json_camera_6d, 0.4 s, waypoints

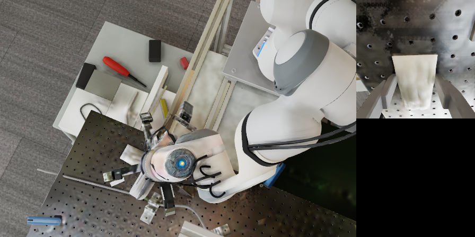R -87 137 1297, -25 12 96, -50 83 -23, 54. Camera 1659, 0 -28 -96
{"arm": {"position": [-0.087, 0.137, 1.297], "rotation": [0.828, 0.543, 0.144, -0.505, 0.831, -0.233], "gripper": 0.054}}

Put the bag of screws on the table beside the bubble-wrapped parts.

{"arm": {"position": [-0.086, 0.139, 1.292], "rotation": [0.829, 0.542, 0.136, -0.502, 0.829, -0.246], "gripper": 0.014}}
